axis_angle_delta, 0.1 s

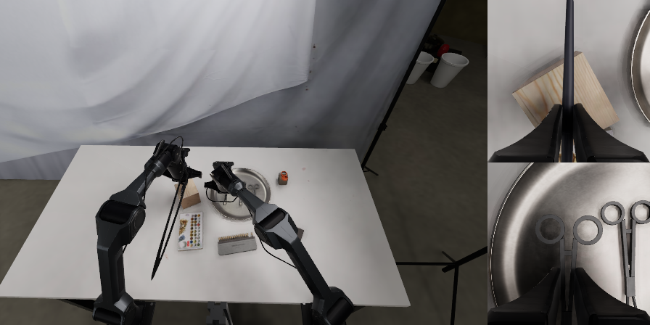R 468 23 47, 31 0 -95, -3 -100 -1, 11. L 459 186 125, 17 -2 -99, -9 -100 1, 8. Camera -117 -53 956, 63 0 -78, 0 -100 0

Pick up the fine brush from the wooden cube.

right position: -1.3 0.6 0.1; rotation: 0.08 -0.26 0.96 4.9; gripper: 0.0
left position: -0.1 -0.1 -0.2; rotation: -0.14 -0.10 0.98 7.3; gripper: 0.0
